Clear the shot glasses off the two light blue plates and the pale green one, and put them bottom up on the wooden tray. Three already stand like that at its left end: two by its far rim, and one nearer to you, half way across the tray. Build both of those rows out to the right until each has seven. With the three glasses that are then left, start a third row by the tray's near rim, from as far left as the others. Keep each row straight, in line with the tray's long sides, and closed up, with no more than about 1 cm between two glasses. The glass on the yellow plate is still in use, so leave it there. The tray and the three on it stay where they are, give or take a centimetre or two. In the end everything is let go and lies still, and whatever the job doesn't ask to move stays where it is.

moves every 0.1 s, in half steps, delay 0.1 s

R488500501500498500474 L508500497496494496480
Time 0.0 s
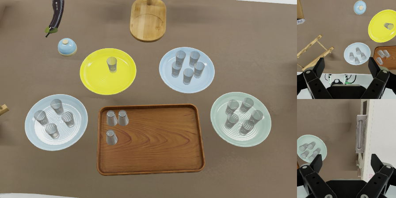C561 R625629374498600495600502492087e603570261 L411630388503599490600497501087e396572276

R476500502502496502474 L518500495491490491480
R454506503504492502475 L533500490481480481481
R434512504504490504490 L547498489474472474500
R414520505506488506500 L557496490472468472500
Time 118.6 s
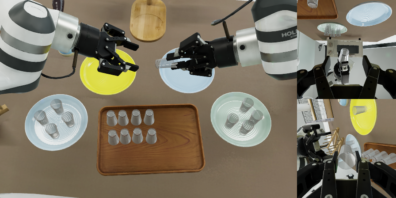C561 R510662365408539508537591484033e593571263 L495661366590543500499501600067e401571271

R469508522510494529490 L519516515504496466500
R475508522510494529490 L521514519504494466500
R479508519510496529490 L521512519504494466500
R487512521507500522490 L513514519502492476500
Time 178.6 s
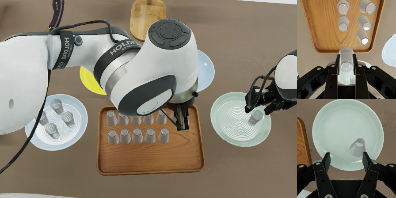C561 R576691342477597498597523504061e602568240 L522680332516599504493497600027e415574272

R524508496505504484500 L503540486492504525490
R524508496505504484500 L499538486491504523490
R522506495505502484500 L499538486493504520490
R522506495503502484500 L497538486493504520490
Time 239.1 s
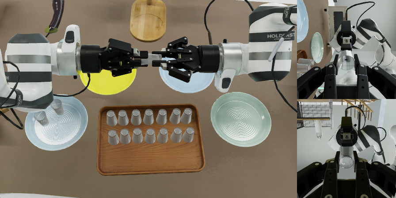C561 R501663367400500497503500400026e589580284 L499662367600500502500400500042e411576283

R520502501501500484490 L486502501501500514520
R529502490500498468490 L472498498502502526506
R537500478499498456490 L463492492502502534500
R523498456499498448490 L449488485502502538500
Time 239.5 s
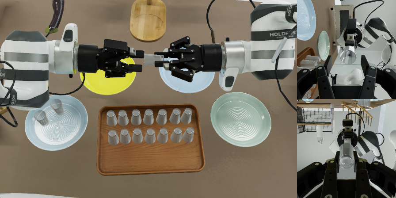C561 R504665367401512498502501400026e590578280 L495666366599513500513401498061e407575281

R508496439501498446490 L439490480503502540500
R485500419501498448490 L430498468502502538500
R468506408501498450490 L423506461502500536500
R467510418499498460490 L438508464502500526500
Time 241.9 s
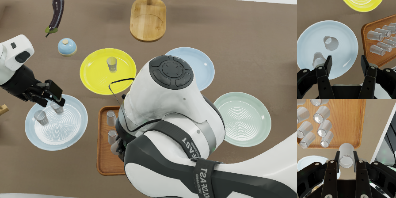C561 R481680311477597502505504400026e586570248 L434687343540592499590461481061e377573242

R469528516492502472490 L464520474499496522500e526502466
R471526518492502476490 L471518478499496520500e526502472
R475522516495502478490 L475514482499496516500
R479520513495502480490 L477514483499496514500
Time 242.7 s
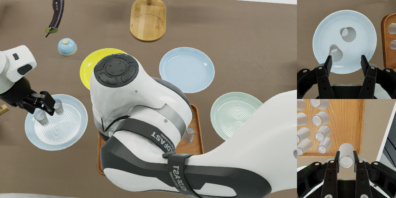C561 R479684312495600501506501400026e579572258 L426691339525597501595476479061e381573237

R483514509497502488490 L489506487496494506500
R485512509495502492490 L493504488496494504500
R485512509495502492490 L493502488496494502500
R487510511498502494490 L495502488496496502500
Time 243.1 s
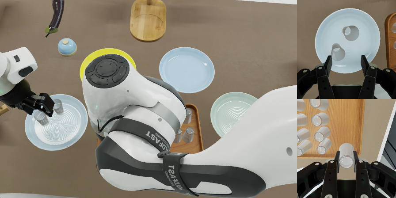C561 R478684312498600501506501400026e578573260 L426692339523597501595478479061e382573237

R487510511498502494490 L495502488496496502500
R487510509 L495502488
R486508505 L497500490
R490506503 L497498492
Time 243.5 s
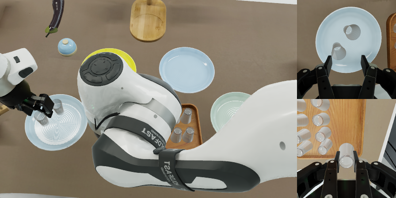C561 R477685313500600500505500400026e577574262 L425692338522598501596478481061e382573236

R496502500 L500498496
hold
R504494498
R506494498
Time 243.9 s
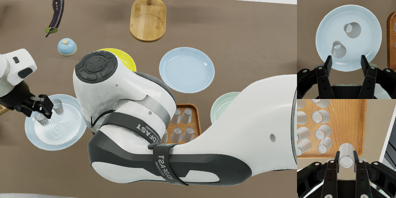C561 R476686313500600499505499400026e576575264 L425692338522598500596478481061e382573235

R506494498
R508496499
R508496499
R508496499
R508496499
R508496499
R508498499
R506500500
R506502500
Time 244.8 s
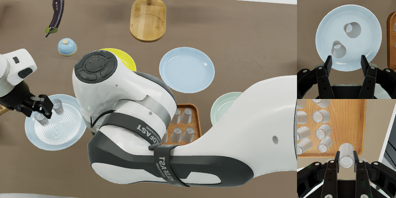C561 R476685313500600500505500400026e576574263 L425692338522598500596478481061e382573235

R504504500
hold
hold
hold
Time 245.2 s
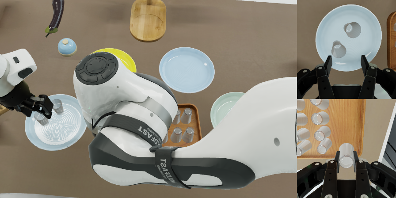C561 R477686313501600500505500400026e576574263 L425692338522598500596478481061e382573235

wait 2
R498516504 L495506508499500518500
R498532502 L489510515500500534500
R498550502 L489514519498498538500
R496562502 L491516523496498536500
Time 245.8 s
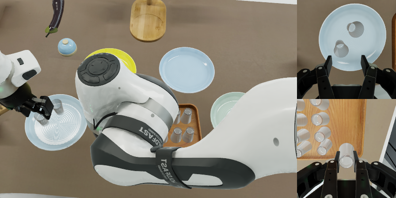C561 R478688313500600500505500400026e576574263 L424692337511599502598490481061e384573236

R490566503 L493524522496498524500
R484568501 L495530520495498514500
R480560501 L497538516494498506500
R478552501 L497542516
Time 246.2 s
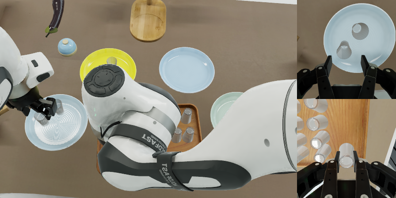C561 R479695313500600501505501400026e575575265 L423695338501600500598499481061e388572239

R476540500 L499540516
R476532500 L501538516
R474524500 L501530514
R474518500 L501522512
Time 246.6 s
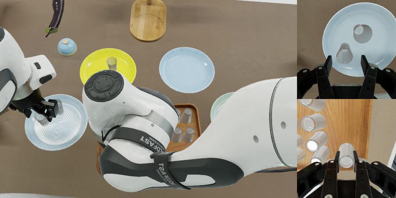C561 R478698313500600501505501400026e573576267 L423698339501600500598499481061e389571242

R474516500e475512510 L499516510
R474514502e474512508 L499512510
R474514502 L499512512
R474510498 L499512512
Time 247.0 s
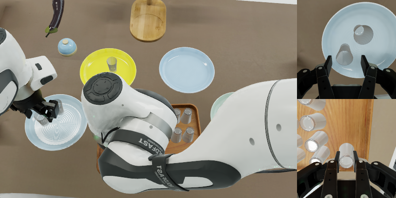C561 R478699313501600502505502400026e572577267 L423699339501600500598499481061e390571244

R476510498 L501512510
R476510498494500502490 L500510506
R478510497494500502525 L502506504500500500460
R482510497494500500525 L502500504500500500460
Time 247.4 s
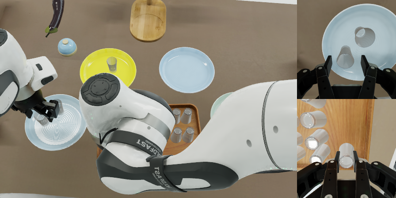C561 R476699313500600502505502400026e571577267 L423701340500600500598500482059e391570245

R488508497496500500525 L502496504500500500460
R496504498496500500518 L500494504500500500460
R502500498498498500506 L500496502500500500466
R504496500 L500498498500500500466
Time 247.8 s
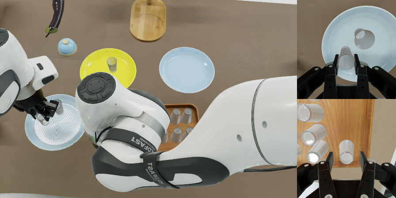C561 R474701313500600500504500400051e570578269 L423700341500600500598500481033e391570246

R506494500 L500498496498500500466
R506494500
R506494498
R506496500
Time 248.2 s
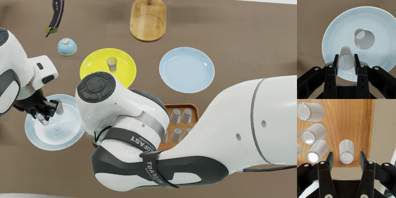C561 R474701313500600499505499400051e570579269 L423700341500600500598500481033e391570246

R506496500
R506496500
R506484500 L500484500
R506474500 L500468500
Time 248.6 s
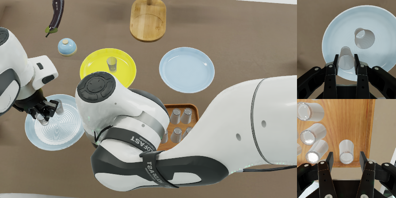C561 R474701313500600499505499400051e570578269 L423700340500600499598500481033e391570246

R504456500500502506500 L500438500501500492490
R504442500501502514500 L500412498501498484490
R512432501500500528500 L514392499502496470490
R526430502500500538500 L530380500501496454490
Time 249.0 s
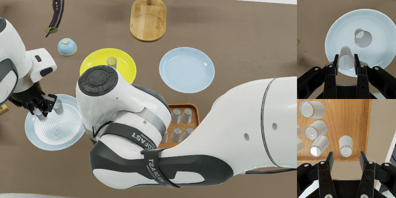C561 R472694313494600497505497400051e573576265 L422692342503600497599497484033e389571243

R544438503505502542517 L550386501501498450490
R558446502507504540517 L564396504501500450490
R562456498508504534516 L568414504501502456490
R566460496508504530500 L579430511501502458490
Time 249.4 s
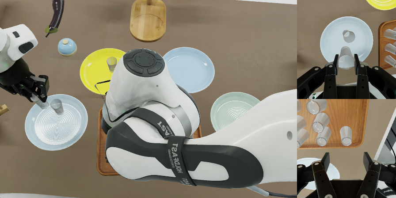C561 R476684313472596495506496400068e582572256 L428677345524597498596476487033e384572237

R568462500508504530500 L587440516499500460490
R570462504508504530500 L593444520499500460490
R575460519508504530500 L598452526497500458490
R576456531508504532500 L598462532497500458490
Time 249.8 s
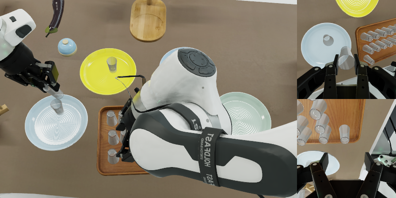C561 R483677314456590495506497400068e590569246 L440668347541591498591459488033e381572239

R570458536506504530500 L590474536497500460490
R565464548504504528500 L587488543498500462490
R560470554502502526500 L585496545500498464490
R556474563502502526500 L585502547502498466490
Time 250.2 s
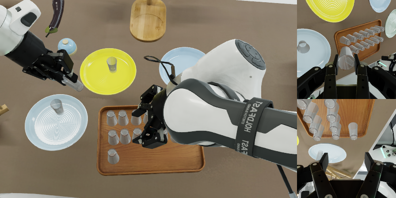C561 R492670322441581497505500400068e596568241 L453664350557582496581443490033e381571245

R543484549501502520500 L567504540502498474490
R541488551499502520500 L567504540502498474490
R542486555499502522500 L569500544502496470490
R545484569500500526500 L577498547502494466490
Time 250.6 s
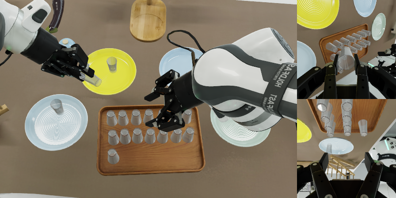C561 R499667331431573497504500400068e599568242 L463664354567574495573432491033e383570253

R538490560499500520500 L559502540502496474490
R539494570499502520500 L561506542502494476490
R537502576497502522500 L565504546502494472490
R540506588498502524500 L575502547504494468490
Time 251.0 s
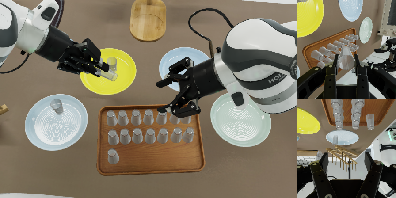C561 R505662339422562497504501400068e600568245 L473663358577564495563423494033e387570259

R533516574497502518500 L557506540502496476490
R525522585497502518500 L563506538502496474490
R516524589497500522500 L571502540502494470490
R510524592496500524500 L573500537502494468490
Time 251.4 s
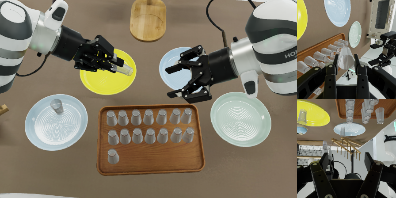C561 R510660348414550498504502400068e598569252 L483663362585552496552415495033e393570266

R500528598496500528500 L575504537502494464490
R490532595496502530500 L568504536502492464490
R485534577496500524500 L552506533502492470490
R476536562495500522500 L540508530502492470490
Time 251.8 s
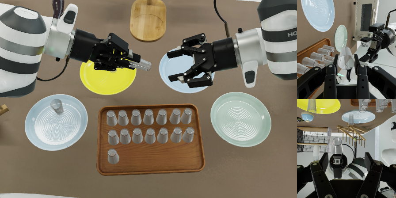C561 R509659360406534498503502400068e594571264 L494663364593536496536407497033e399572273

R473532548495500522500 L530504524502492470490
R472528538495500522500 L521502523502492472490
R480528529495500516500 L513504521503492478490
R483528523495500516500 L505502522502490476490
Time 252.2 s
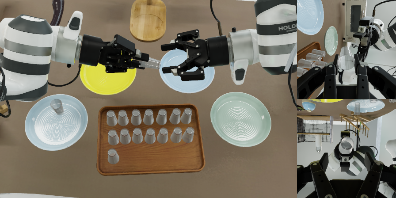C561 R505660365402521498503502400068e590575273 L499663364597523496523403499033e404573278

R483528517493500518500 L501500520502490474490
R483528511493500522500 L495502520502488472490
R485532509493500518500 L491508519502488476490
R485534509493500518500 L487510517502488476490
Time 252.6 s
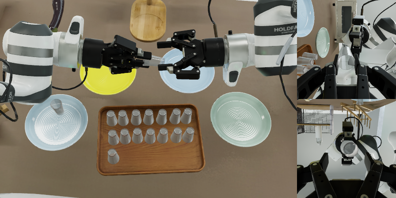C561 R503659366400508498503502400068e588577278 L500661365599510497510401501033e407575281

R482532507493500518500 L487508515502488476490
R486532507495498512500 L487508513503490482490
R490534507494498504500 L487510513503490490490
R494532506 L487508515504490496490
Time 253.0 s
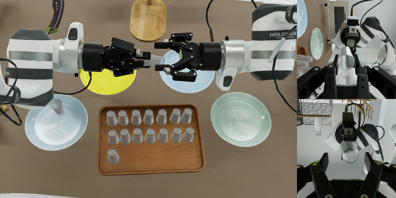C561 R501659366400499497503502400068e586579281 L500662365600501497501400502033e409577285

R496528506 L489504515504488498490
R496526504494500498500 L489500515504490498490
R496528502494500498500 L489502515504490498490
R498528502494500496500 L489504509504492498490
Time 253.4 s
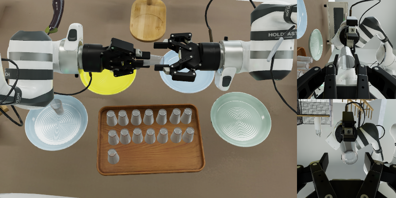C561 R501660367400499497503502400068e586580283 L500662366600500499500400501033e409577285

R498522504 L492506505502494500490
R498514504 L496504500
R498504504
hold
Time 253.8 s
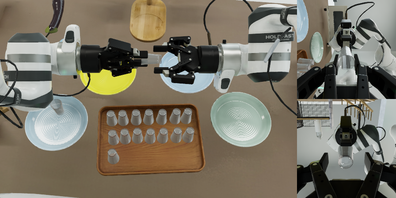C561 R501663367400500497503500400068e586581284 L499663367600499502499400500033e409577285

hold
hold
R502498496
R502498496
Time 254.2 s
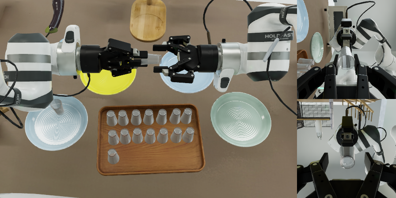C561 R500663368400500498502500400068e586581284 L499663367600500502500400500033e409577285

R502498496 L502496498
R502498494 L500496500
R502498494 L500496500
R502498494 L500494500
R502498494 L500494500
R502498494 L500496500
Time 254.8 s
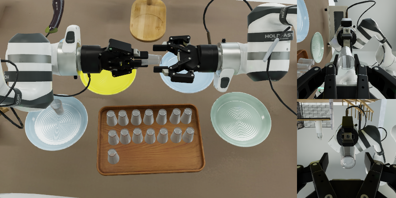C561 R500663368400500498502500400068e586581284 L499663367600500502500400500033e409577285

R502498494
R502498494
R502500494
R502500494
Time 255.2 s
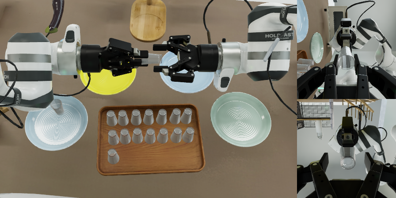C561 R500663368400500498502500400068e586581284 L499662367600500502500400500033e409577285

R502502494
R502502496
hold
hold
